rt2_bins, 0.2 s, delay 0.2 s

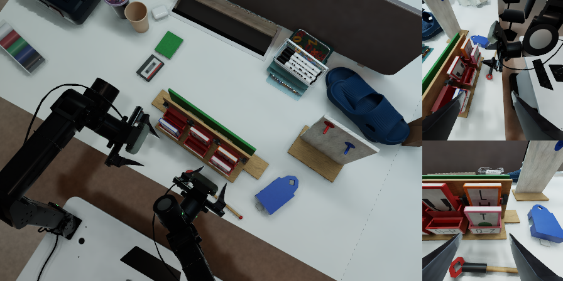R 337 -29 98, 92 -11 -37, -12 -99 -1, 80. L 309 155 202, 2 -80 -60, -100 -4 2, 82. Camera 248 -73 1126, 17 10 -98, 48 -87 0

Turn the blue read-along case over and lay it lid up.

0 123 107 124 133 144 123 0 128 128 128 128 128 128 14
